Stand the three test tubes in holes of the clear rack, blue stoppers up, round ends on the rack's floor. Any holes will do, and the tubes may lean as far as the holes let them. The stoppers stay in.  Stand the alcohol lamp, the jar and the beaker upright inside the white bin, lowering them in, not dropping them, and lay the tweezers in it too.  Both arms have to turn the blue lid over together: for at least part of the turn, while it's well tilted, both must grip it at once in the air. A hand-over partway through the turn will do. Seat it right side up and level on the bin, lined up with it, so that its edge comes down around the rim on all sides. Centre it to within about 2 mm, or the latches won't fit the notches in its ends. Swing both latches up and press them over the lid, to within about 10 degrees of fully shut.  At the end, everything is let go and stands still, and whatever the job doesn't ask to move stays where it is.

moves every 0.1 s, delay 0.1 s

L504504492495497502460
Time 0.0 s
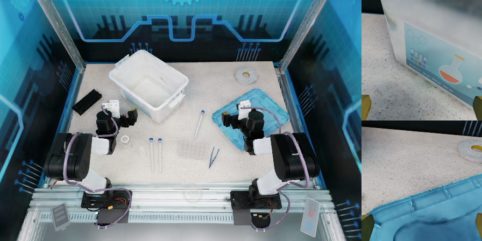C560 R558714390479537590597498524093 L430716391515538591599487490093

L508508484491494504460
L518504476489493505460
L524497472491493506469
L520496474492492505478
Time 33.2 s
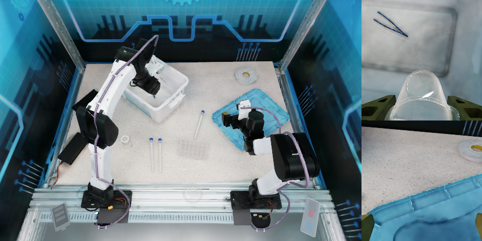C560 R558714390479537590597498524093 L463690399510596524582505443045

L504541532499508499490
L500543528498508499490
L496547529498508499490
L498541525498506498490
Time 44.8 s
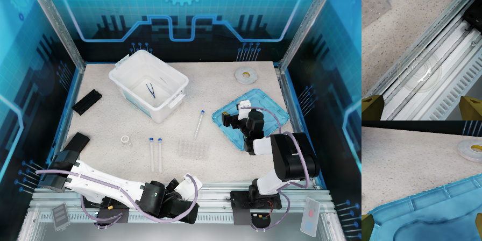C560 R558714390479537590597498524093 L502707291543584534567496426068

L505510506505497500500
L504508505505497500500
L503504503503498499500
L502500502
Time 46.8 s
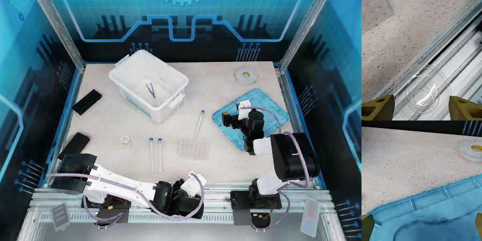C560 R558714390479537590597498524093 L508717297542581541571499429048

L504508501498503502500
L503506499498503502500
L502505499498503502500
L501504499498503502500
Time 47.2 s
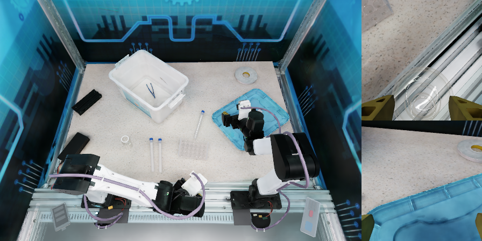C560 R558714390479537590597498524093 L509718298542581541571498429048

L501504499498503502500
L500504499498503502500
L500504499498502502500
L500503498
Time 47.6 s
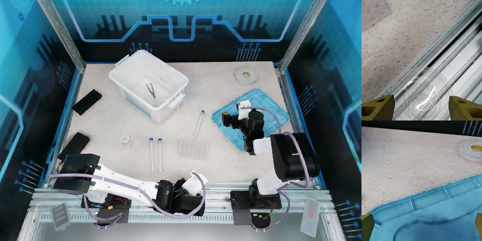C560 R558714390479537590597498524093 L509719298542582539570498428048

L500502498
hold
hold
hold
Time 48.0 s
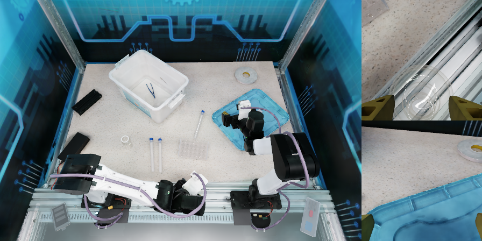C560 R558714390479537590597498524093 L509720297542583538569498428048

hold
L500499501501500500460
L500499501501500500460
L500499501501500500479
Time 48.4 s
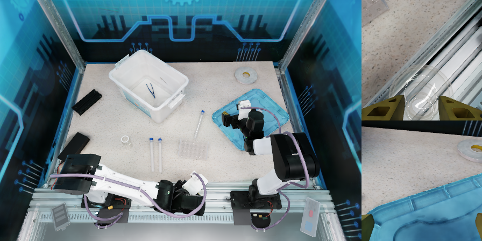C560 R558714390479537590597498524093 L509720297542583538569498428022

L500499500501500500487
L500499500500500500487
L500499500500500500486
L499489500
L499480500
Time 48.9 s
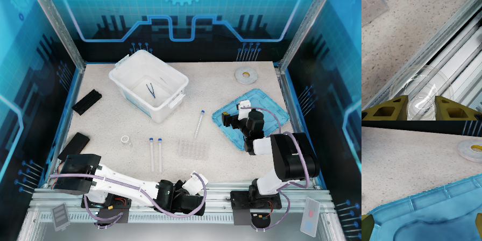C560 R558714390479537590597498524093 L509720297542583538569498428022

L499472500
L501465499
L502469499
L501475499499500497490
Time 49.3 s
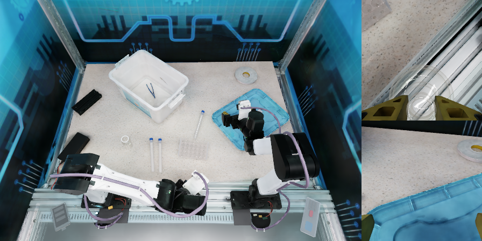C560 R558714390479537590597498524093 L509716297539584538569501428022

L499481500
L500482500499500497490
L501482499499500496490
L502481499499500496490
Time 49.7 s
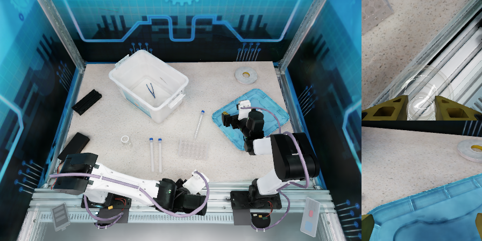C560 R558714390479537590597498524093 L508715297538584538569502428022

L503483499499500496490
L503488499499500497490
L501496500
L499502500
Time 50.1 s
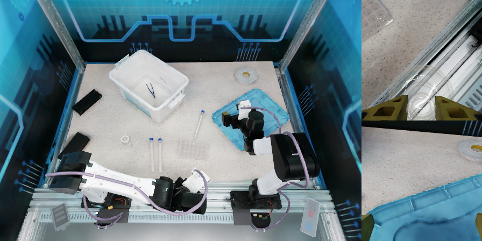C560 R558714390479537590597498524093 L509710297542583538569498428022

L499502500
hold
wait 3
L497486503500501502490
L494472506500503504490
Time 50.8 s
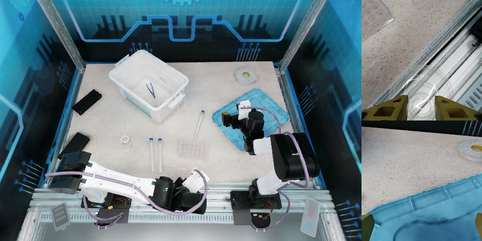C560 R558714390479537590597498524093 L509710297541583537569499427022

L491460520500504504490
L487455533500504503490
L481464540501504503490
L480475538502505504490
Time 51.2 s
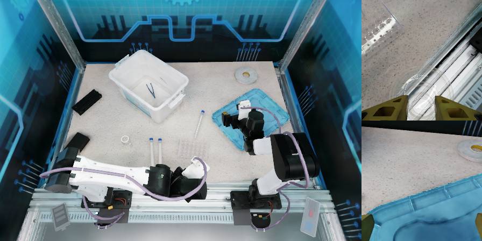C560 R558714390479537590597498524093 L507697307541583537569498428022

L482483532501506505490
L485484530501506505490
L487481531501505503490
L487478532502505501490
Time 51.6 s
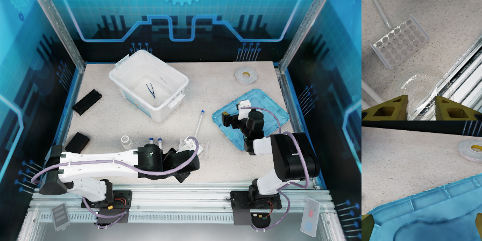C560 R558714390479537590597498524093 L501692320537585538569502428022

L487477532502504501490
L488477532502504500490
L489477532502504501490
L490478532502504500490
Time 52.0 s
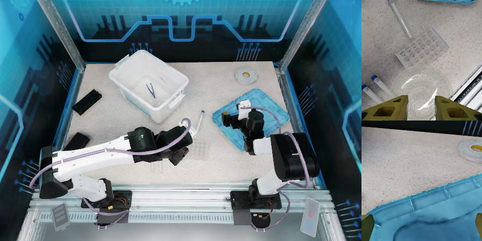C560 R558714390479537590597498524093 L495685333535585540570505429022

L490478532502504500490
L492479533502504500490
L493480533502505500490
L495482534502505499490
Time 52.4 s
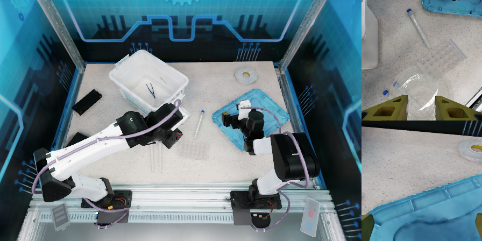C560 R558714390479537590597498524093 L490676345535583544571506430022

L496486535501505500490
L497488535501506500490
L498487535501506499490
L498486536502506498490
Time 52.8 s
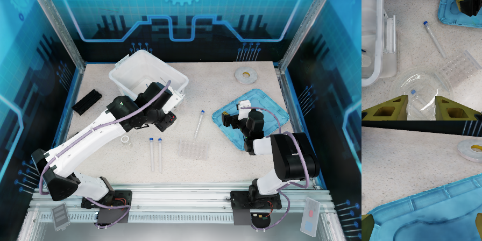C560 R558714390479537590597498524093 L485670357535581547572508431022

L503492524501506498490
L503493525502507498490
L501493529502507498490
L499489537503506497490
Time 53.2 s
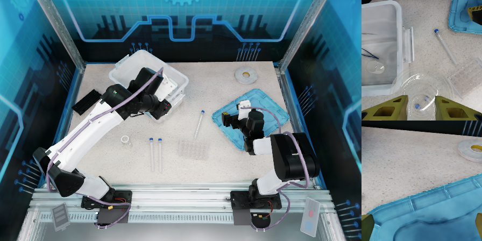C560 R558714390479537590597498524093 L481666366537580548571509430022

L501492531503505497490
L502495530503506497490
L502498533503507497490
L500496542503507497490
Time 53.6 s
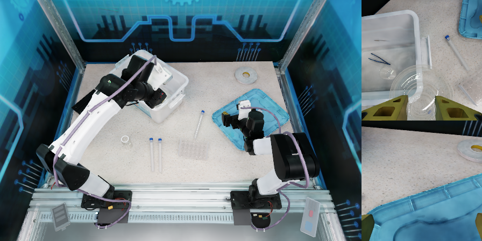C560 R558714390479537590597498524093 L477663375538578550571511430022

L501498535503505497490
L505505534503506497490
L507513534502507497490
L506516544502507497490
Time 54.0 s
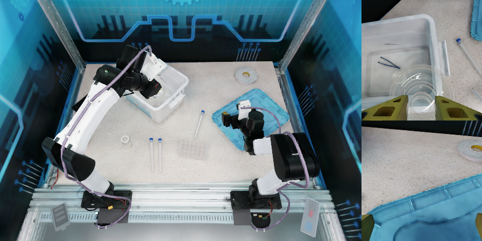C560 R558714390479537590597498524093 L473665384537579549570511429022

L507512541503505497490
L510515539503505496490
L514519536503507495490
L515524539503507495490
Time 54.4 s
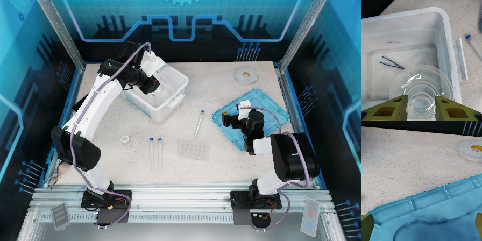C560 R558714390479537590597498524093 L471672393536581547569511428022

L514523537503506495490
L514526537502506495490
L517527536501507494490
L518532538501508494490
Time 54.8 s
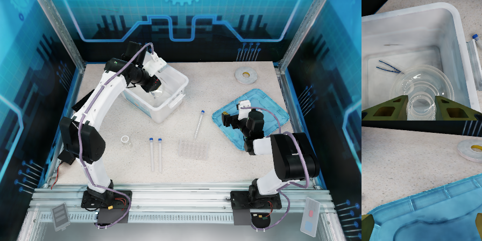C560 R558714390479537590597498524093 L471681401537582543567508427022

L517526533501507494490
L517528530501507494490
L518528529501507494490
L519533531501507494490
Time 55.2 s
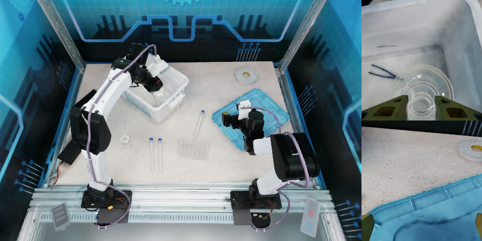C560 R558714390479537590597498524093 L472691407539584539565505424022

L517527526501506494490
L515532522500506494490
L515533520500506494490
L516537521500506494490
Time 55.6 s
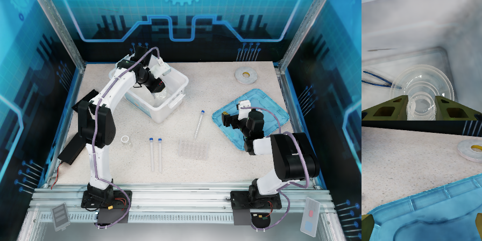C560 R558714390479537590597498524093 L474700412541584535563502422022

L515533517500505495490
L513532513500505495490
L512528511501504494490
L511529509501504494490
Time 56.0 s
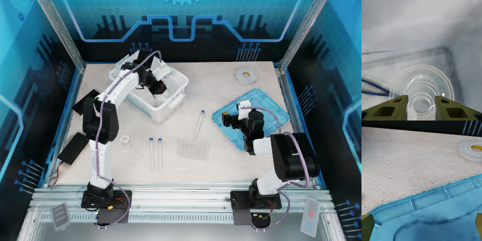C560 R558714390479537590597498524093 L475707415542584534561502421022

L509531506500503495490
L508533504499503496490
L509531504499503496490
L509529504499503496490
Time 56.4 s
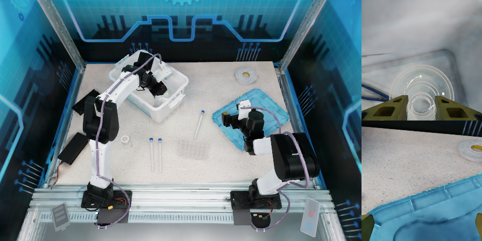C560 R558714390479537590597498524093 L475711415542584534561502421022

L509529503499503496490
L508529502498503496490
L508530501498503497490
L508528501498503497490
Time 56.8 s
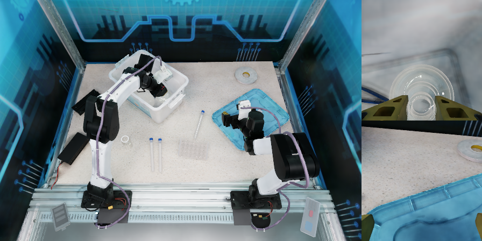C560 R558714390479537590597498524093 L475713416543584535561502421022

L508526501498503496490
L508523501498503496490
L508521501498503496490
L508521501498503496490
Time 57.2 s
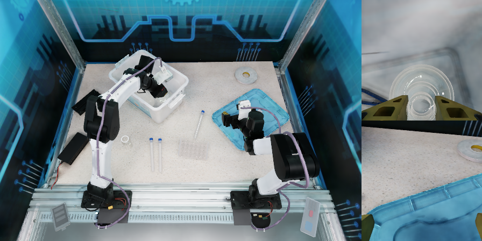C560 R558714390479537590597498524093 L475715416543584535561502421022

L508521501498503496490
L506519500498502497490
L504512499
L502503500
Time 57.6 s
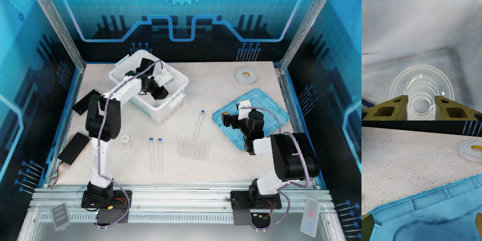C560 R558714390479537590597498524093 L477719416546583533560499420022

L501503499
L500503498
L500503498
L500503498
L500503498
L500502499
L500502499
L499502499
L499502499
L499502499
L500502499
L499502499
L499502499
L499502499
L499502499
L499502499
L499502499
L499502499499500501540
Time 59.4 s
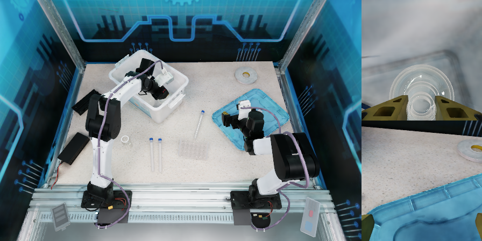C560 R558714390479537590597498524093 L477719416547582533559499419022

L499502499499500501540
L499501499499500501534
L499497500500500501508
L499491502
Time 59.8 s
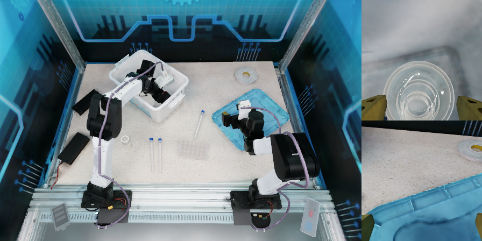C560 R558714390479537590597498524093 L477722415546584530559496419066

L500489503
L500489503503500500500
L501489503503500500500
L501489504503500499500
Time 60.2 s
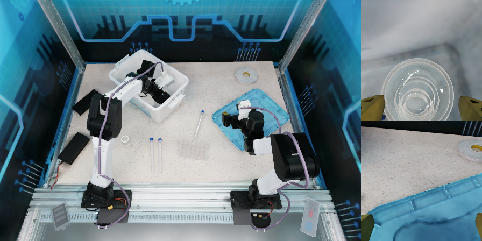C560 R558714390479537590597498524093 L477723415545584530559496420067

L501489504503500499500
L500490503503500499500
L501492501
L500477498500500500500
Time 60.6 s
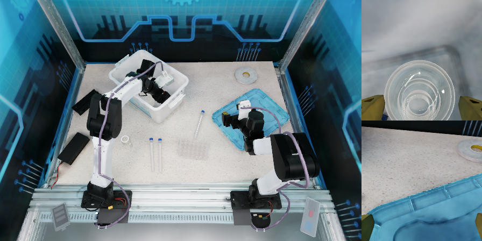C560 R558714390479537590597498524093 L477722416545584530559497419067

L499461495499500500500
L498449496
L498447495
L493450490500497499500
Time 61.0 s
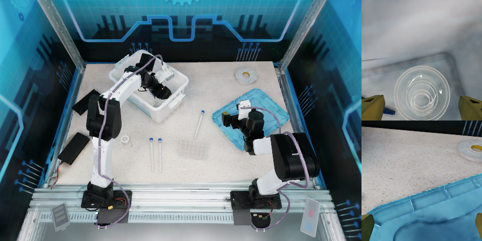C560 R558714390479537590597498524093 L477709417546583532559498419067

L488454486499495498500
L475456476500490496500
L464453472503485494500
L461461466502482493500
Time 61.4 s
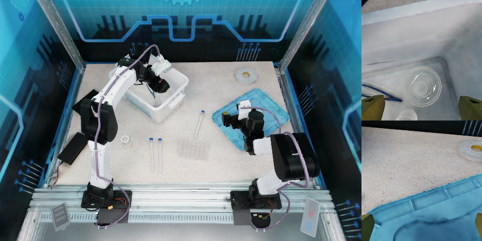C560 R558714390479537590597498524093 L472695412546581536563499422067

L466469468503482493500
L475478473503483493500
L485492484502487495500
L485496483501487495500
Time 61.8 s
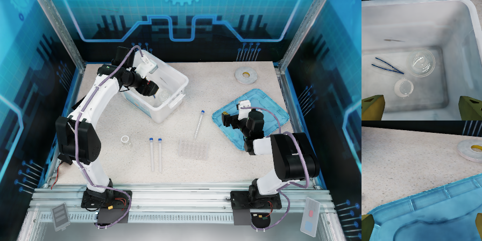C560 R558714390479537590597498524093 L463684399544578545573498432067

L483496479502487496500
L479495470502486496500
L483492478503488496500
L483496480504490496500
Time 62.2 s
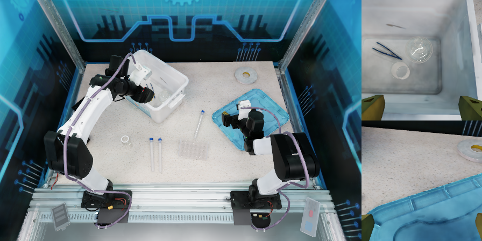C560 R558714390479537590597498524093 L458682389541577549579497439067

L481507478503491498500
L478517470500492499500
L482512478501493499500
L483513481501494499500
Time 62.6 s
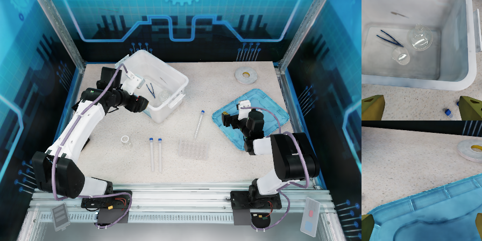C560 R558714390479537590597498524093 L453683379538576552582498443067

L482520480500495500500
L480530475498496502500
L484525481499497502500
L484524481500498502500
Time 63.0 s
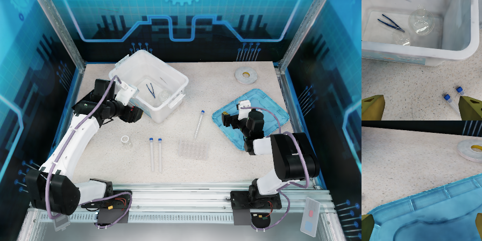C560 R558714390479537590597498524093 L447689371536578552584498446067

L483527479500498502500
L481532474499497502500
L485526481
L485524481500497502500
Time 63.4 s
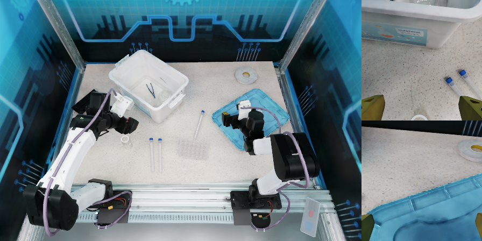C560 R558714390479537590597498524093 L442696362533579552585499448067

L483526479499496502500
L481531473498494502500
L484526478498495502500
L485529480497494502500
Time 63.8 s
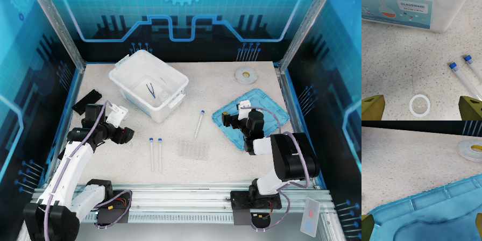C560 R558714390479537590597498524093 L437701355529579553588500452067

L487531481496494501500
L487534480495493501500
L488529483496494501500
L491522488496495500500
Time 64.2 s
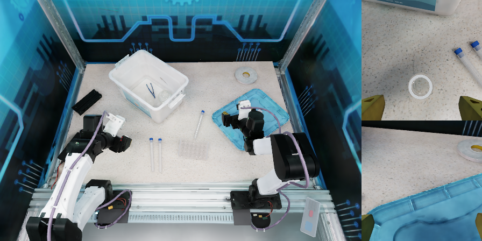C560 R558714390479537590597498524093 L434708349526580554590500456067

L494522492496496500500
L497523494496496500500
L498524495496497500500
L499521498498497500500
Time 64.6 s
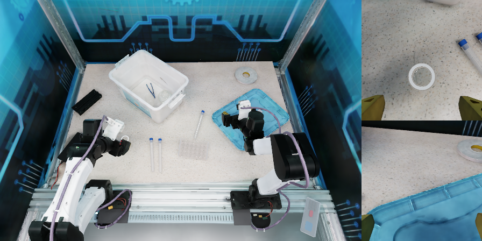C560 R558714390479537590597498524093 L432712347524582551591500458067

L499517502499497499500
L500516503500496499500
L501516503500497499500
L500514503500497499500
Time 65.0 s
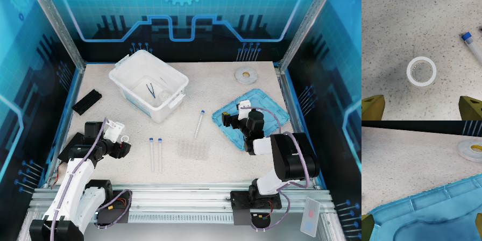C560 R558714390479537590597498524093 L432715346523583551591500459067

L500511503500497499500
L500509503500497499500
L500509502500497499500
L500509501
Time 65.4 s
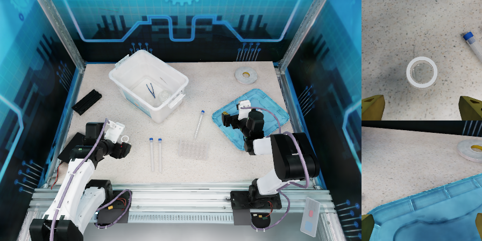C560 R558714390479537590597498524093 L432716347523583551591500459067

L500509501
L500507501
L501504502
L500502502
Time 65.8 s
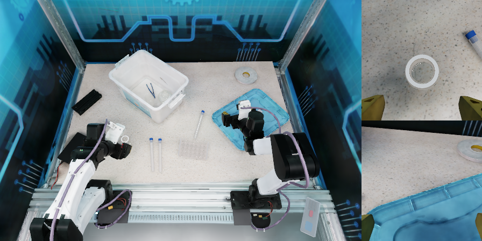C560 R558714390479537590597498524093 L432718347522583552592500461067

hold
hold
hold
hold
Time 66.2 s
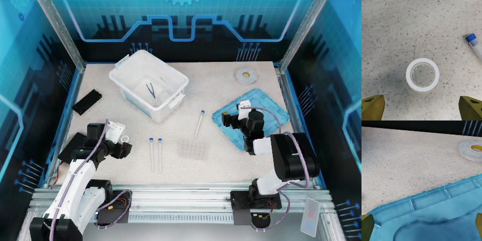C560 R558714390479537590597498524093 L432717347522582553592500461067

hold
L502505504
L504509509501500499500
L505514513
L506514514
L506510515503500500500
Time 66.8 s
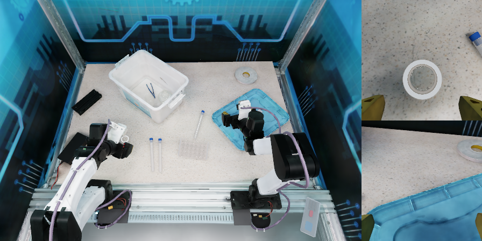C560 R558714390479537590597498524093 L433723349523583550592498461067

L504503513504500500500
L503501512504500500500
L503502510503500500500
L503506508
